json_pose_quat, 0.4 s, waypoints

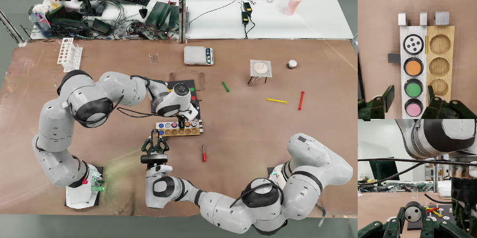R 183 150 170, 100 5 3, 5 -100 0, 29. L 310 18 42, 1 0 -100, -100 -5 -1, 55. Camera -300 28 1286, 45 0 -89, 0 -100 0
{"right": {"position": [0.183, 0.150, 0.170], "rotation": [0.017, -0.695, -0.016, -0.719], "gripper": 0.029}, "left": {"position": [0.310, 0.018, 0.042], "rotation": [0.005, -0.725, 0.689, -0.002], "gripper": 0.055}}

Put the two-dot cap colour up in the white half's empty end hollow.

{"right": {"position": [0.149, 0.145, 0.170], "rotation": [0.010, -0.705, -0.013, -0.709], "gripper": 0.000}, "left": {"position": [0.311, 0.033, 0.095], "rotation": [-0.055, -0.720, 0.689, 0.058], "gripper": 0.056}}
